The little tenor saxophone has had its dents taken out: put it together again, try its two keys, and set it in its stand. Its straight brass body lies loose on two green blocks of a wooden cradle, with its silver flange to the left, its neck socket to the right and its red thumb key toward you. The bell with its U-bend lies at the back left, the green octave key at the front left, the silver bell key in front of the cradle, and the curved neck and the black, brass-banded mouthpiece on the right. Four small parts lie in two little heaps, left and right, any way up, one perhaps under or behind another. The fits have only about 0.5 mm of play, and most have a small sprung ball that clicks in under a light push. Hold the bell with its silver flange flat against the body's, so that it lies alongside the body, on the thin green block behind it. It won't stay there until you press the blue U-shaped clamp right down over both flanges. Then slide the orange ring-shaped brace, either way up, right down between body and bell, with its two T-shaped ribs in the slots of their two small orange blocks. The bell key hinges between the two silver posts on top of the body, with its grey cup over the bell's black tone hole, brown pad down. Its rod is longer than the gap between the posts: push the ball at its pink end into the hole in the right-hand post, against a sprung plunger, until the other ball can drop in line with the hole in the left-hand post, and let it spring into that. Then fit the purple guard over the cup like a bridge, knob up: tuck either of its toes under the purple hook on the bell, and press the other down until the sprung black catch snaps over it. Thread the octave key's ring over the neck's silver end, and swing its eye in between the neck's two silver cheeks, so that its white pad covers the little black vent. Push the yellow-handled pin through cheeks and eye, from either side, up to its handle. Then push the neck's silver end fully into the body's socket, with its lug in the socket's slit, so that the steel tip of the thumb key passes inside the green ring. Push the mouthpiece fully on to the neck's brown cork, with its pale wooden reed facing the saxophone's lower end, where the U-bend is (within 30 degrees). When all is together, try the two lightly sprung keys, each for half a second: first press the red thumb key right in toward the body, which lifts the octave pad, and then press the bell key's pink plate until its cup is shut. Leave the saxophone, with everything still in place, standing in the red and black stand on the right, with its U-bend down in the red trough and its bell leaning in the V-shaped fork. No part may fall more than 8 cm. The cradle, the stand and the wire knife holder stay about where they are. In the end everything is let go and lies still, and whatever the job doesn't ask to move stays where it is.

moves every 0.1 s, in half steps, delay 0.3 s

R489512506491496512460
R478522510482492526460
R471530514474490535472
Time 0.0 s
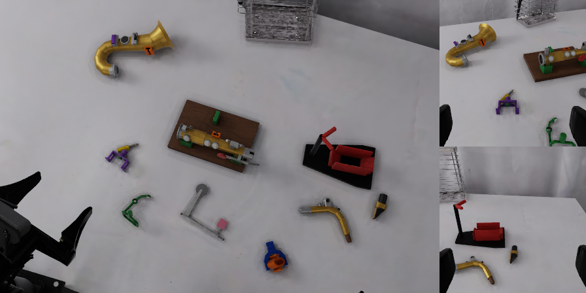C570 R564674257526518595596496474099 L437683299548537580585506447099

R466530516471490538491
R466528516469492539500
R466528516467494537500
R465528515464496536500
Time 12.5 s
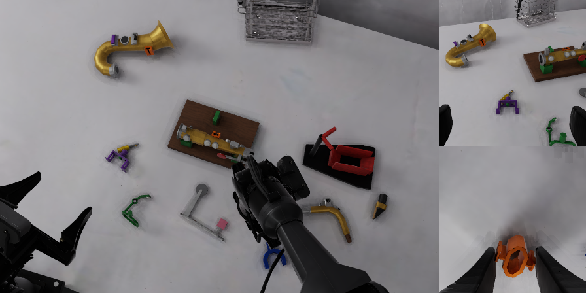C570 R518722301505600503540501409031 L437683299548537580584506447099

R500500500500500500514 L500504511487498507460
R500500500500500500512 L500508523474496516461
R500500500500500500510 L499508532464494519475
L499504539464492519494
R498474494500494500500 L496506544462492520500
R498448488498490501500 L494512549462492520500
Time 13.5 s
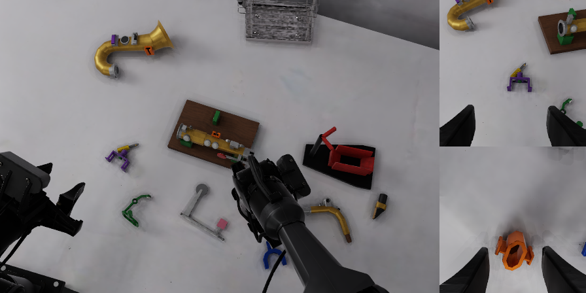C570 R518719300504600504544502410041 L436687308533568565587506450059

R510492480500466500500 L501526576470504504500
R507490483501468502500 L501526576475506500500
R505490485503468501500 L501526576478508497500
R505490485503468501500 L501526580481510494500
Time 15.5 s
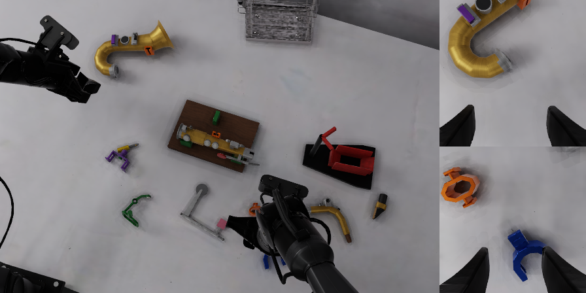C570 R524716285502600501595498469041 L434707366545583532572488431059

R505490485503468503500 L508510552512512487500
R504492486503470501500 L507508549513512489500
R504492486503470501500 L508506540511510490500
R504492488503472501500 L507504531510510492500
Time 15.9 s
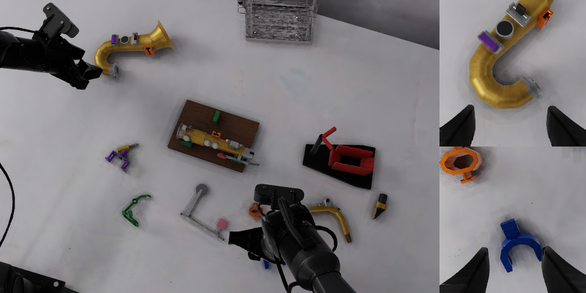C570 R525716281502600500599498488041 L433711377552578534565490425059

R503492490503474501500 L507502525507508491500
R502492493503480501500 L505500521506506492500
R501492496503486501500 L505500515504504492500
R502492493503484503500 L507498513504504494500
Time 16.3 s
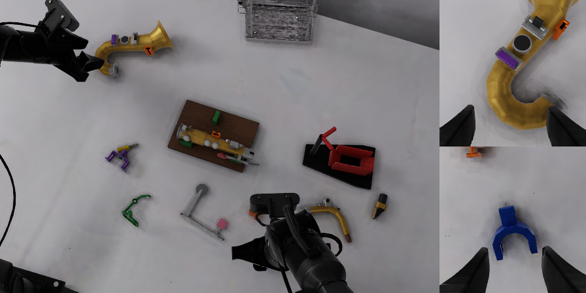C570 R526716278501600500600499504041 L433714384556575536561493421059

R503492490503478503500 L507498513504504494500
R504494488503474501500 L507498513504504492500
R503494490503476501500 L506498511504504492500
R501492496503486501500 L506496506502502493500
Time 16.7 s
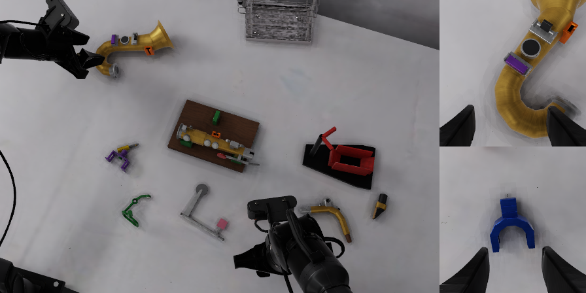C570 R527715276501600499599499514041 L433715387557573537559495419059

R498492501503494501500 L507494502500502494500
R499492503 L506494500
R499492504 L506494500
R499492504 L506494500
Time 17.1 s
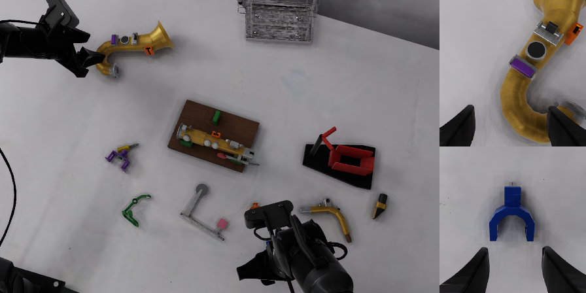C570 R528716274500600499597500525041 L433715388558572538558496419059

R497492503 L504496501
R497494503 L503496501
R499496503 L502498499
hold
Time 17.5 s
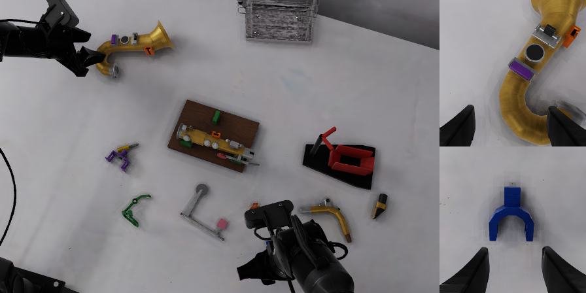C570 R528715275500600499597500525041 L434715388560571537557495418059

hold
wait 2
R494512508500502500517 L508508506501500502492
R493524515500504500517 L516516509501500502492
R490530520502506499509 L520518514
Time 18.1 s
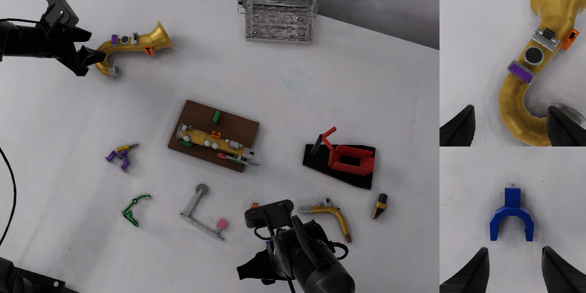C570 R527715275500600500597500525041 L434714388561570537557494418059

R488532521502506499500 L519518517
R490528519502506499500 L518514515
R492524513 L515512514
R494524508 L513512512
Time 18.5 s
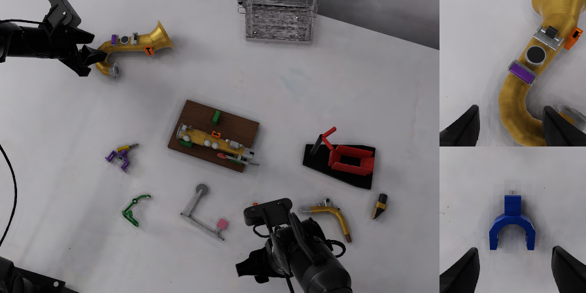C570 R527717276500600500597500524058 L435716389561570537557494418052

R496524506 L513512512
R498524505500502500500 L513512512
R498524501 L512510511
R500518500 L509506507
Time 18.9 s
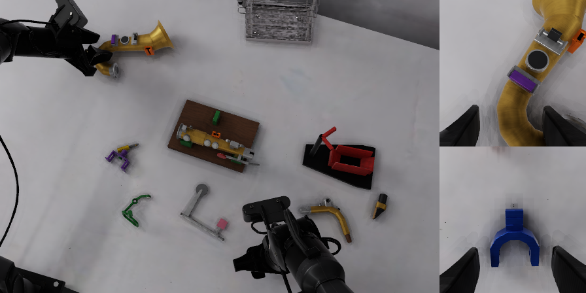C570 R526720278500600501598500521058 L437718390561570537557494418052

R499514498 L505502507
R501512496 L503500508
R501512496 L503500508
R501510496 L504502505
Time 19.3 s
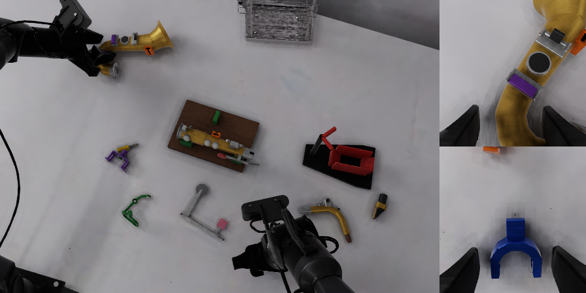C570 R526722279499600502598500521058 L439720391561570537557494418052

R501510496 L503502503
R501508496
R501506496
R501504496
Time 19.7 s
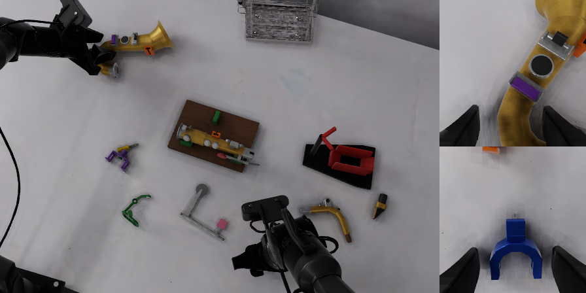C570 R526723279499600501598500521058 L439720392560570538557495418052

hold
hold
hold
hold
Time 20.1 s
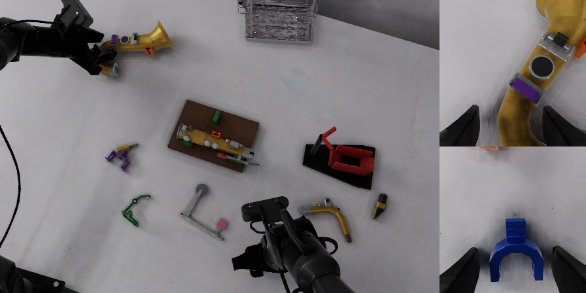C570 R526723279500600501598500520058 L439720392560571538557495418052

R500500500500500500460 L500500500502498499460
R500500500500500500460 L500500500502500499460
R500500500500500500460 L499500498500500500463
R500500500500500500460 L499502496500500500473
R500500500500500500460 L499502498500500500473
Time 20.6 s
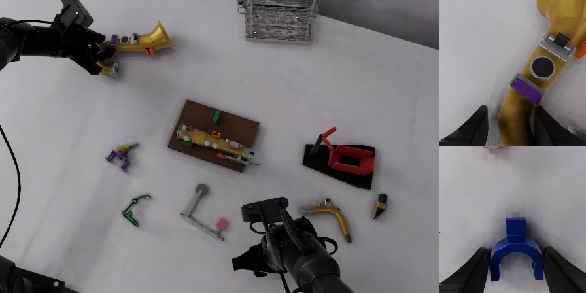C570 R526723278500600501598500521042 L439720392560570538558495419033

R500500500500500500460 L499502498500500500473
hold
hold
R506478500500494500490 L502474487498502501490
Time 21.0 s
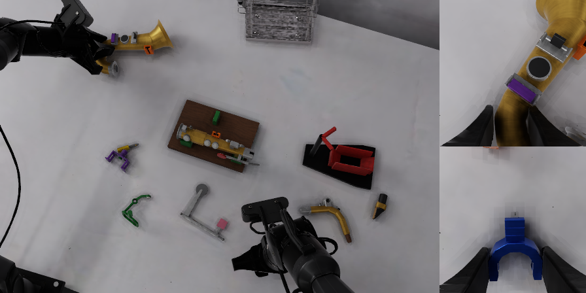C570 R526723278500600501598500521040 L439720392560570539558495419028

R512456498499488498490 L505448477
R517460494499478498490 L525438462499510503490
R521470495500472500490 L545432454501514504490
R523482498500468500490 L562430448503518503490
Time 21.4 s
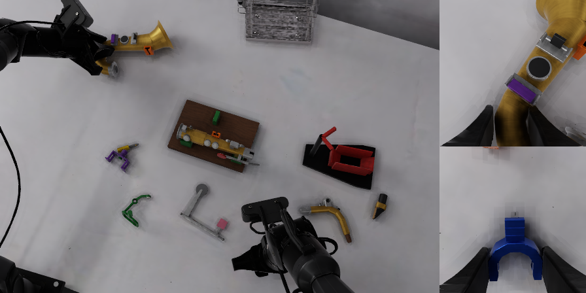C570 R526723278500600501598500521040 L439719391560571538558495419028

R518488496500476500490 L552446460503514501490
R519490493500476500490 L552454460501514502490
R520490491500474500490 L556458455501516504490
R525492491500470500490 L560456447501516504490
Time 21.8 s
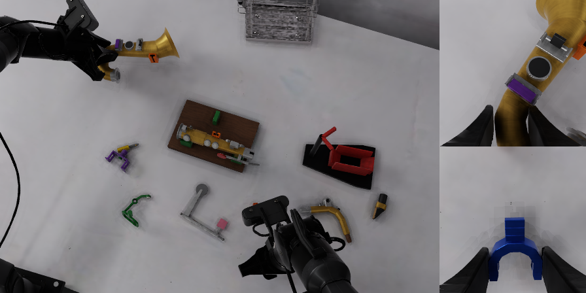C570 R528719278500600501594500535040 L444712384559573534553497415028

R517492494500478500490 L549460459501514504490
R517492494500476500490 L551468459501514504490
R521492493500472500490 L554474455502514506490
R523492494500468500490 L559478450502514506490
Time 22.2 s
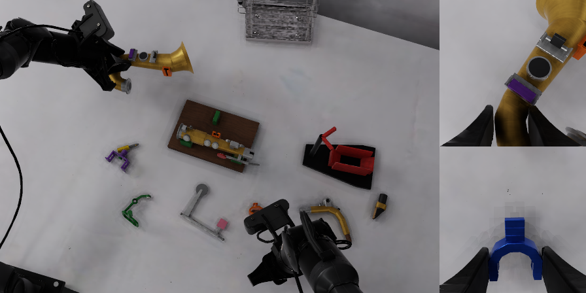C570 R531719276500600500588500548040 L453709376560575528545497411028

R527492493502464499490 L564482446502516506490
R529492492503460501490 L565488445502516506490
R523492494503468501490 L548488462503512503490
R524492496503464501490 L544492468503510503490
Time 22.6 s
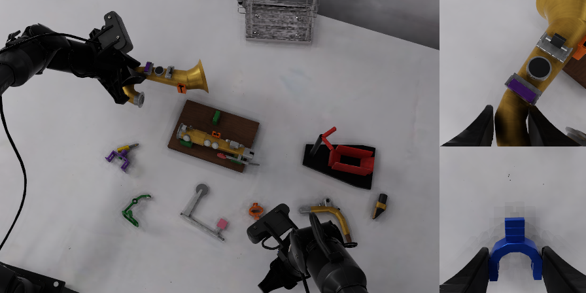C570 R534719275500600499579500561040 L461707367559577522538498407028

R527492497503460501490 L544492469503510503490
R532492495504454501490 L539494478505508502490
R534492494504450501490 L536498483504506501490
R533492492504450501490 L528498490
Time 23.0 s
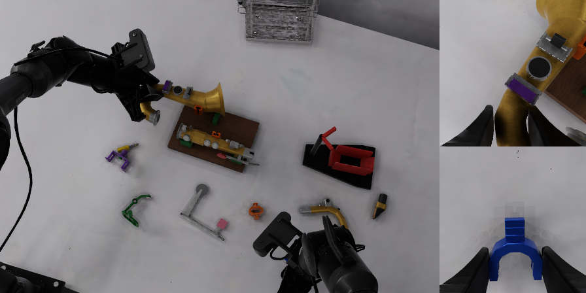C570 R538719273500600498566501575040 L470709359559579517530498405028

R534492494503450501490 L524496496
R533494492503450501490 L520496497
R535494492503450501490 L518498498
R535494492504450501490 L515496499504502499490
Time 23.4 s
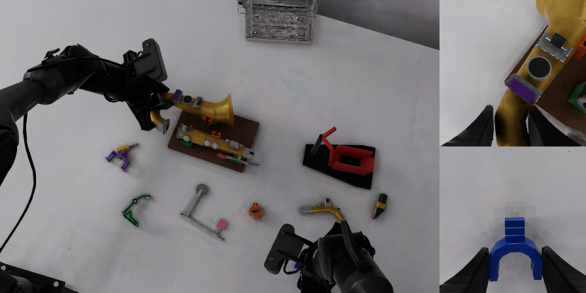C570 R544719271500600498544501590040 L475710355558580515527499404028

R533492492504450501490 L513498500
R531498493504454501490 L511498500
R528502496502460499490 L508498499
R525506498502466499490 L508498499
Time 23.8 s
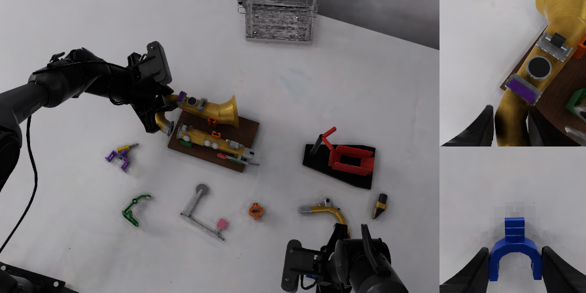C570 R549719269500600498517502598040 L476711355558580516527500404028

R515502499503480501490 L506498500
R508508499503488501490 L506498500
R504512499 L506498500
R502516499 L506498500
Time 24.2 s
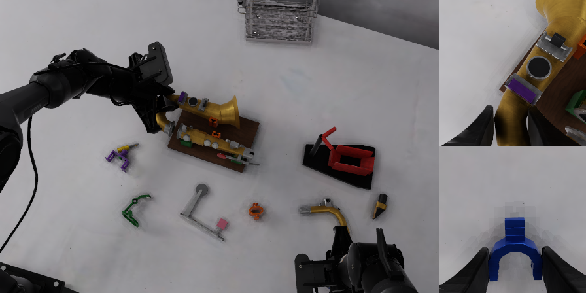C570 R553720268500600499496501600040 L477711355558579517527500404028

R502518499 L504498501
R502516499
R502510499
R502504499
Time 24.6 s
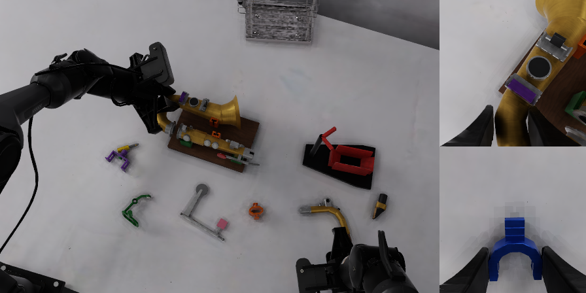C570 R554722268500600501492499600040 L477711355558579517527501404028

hold
hold
hold
hold
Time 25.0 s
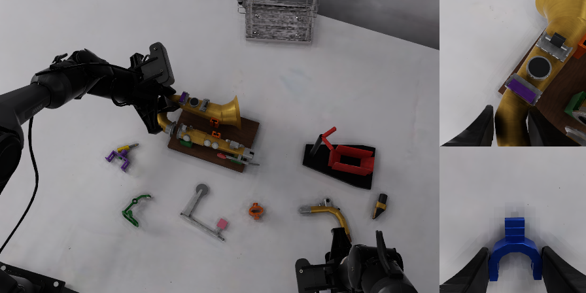C570 R554723269500600501492499600040 L478711355558579517527501404028

hold
hold
R501500497499500498514
R502500499499500498512
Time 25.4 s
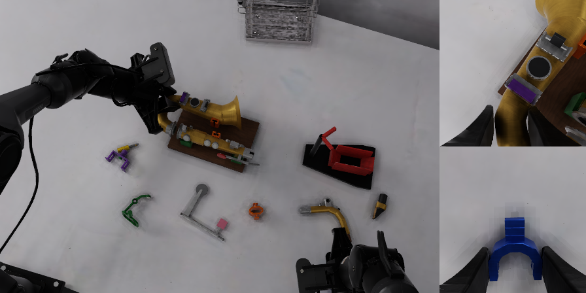C570 R554723269499600501493499600040 L478711355559579517526501404028

R502500499500500500510
R499500498
hold
hold
hold
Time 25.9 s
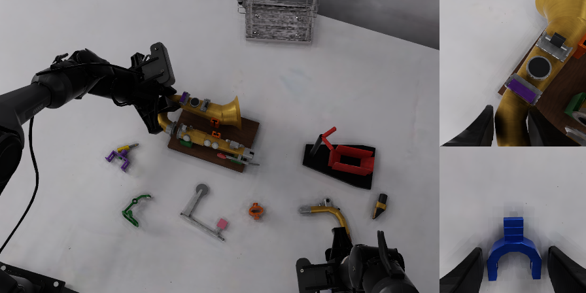C570 R554723269499600501493499600051 L478711355559579517526501403028

hold
R497476499499500496500
R495450498499500492500
R489448498501500478500
R484456503505500466500
R484470508507500459500
R484474510507502455500
R485474512509502454500
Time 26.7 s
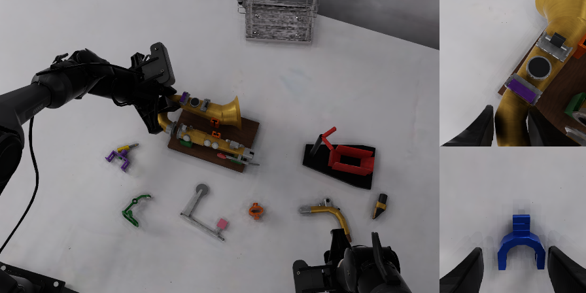C570 R553719267506600499492501600051 L478711355559579517526501403028

R482476510509502454500
R484480510508502457500
R486482509506502462500
R488482508506502468500
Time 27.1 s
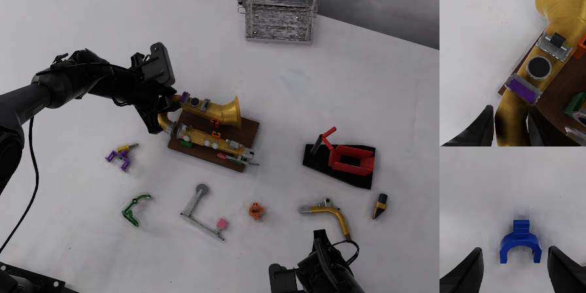C570 R550716267529596502492501600051 L478711355559579517526501403028

R488482508506502470500
R486482509506500468500
R486484509506500468500
R491486510505500479500
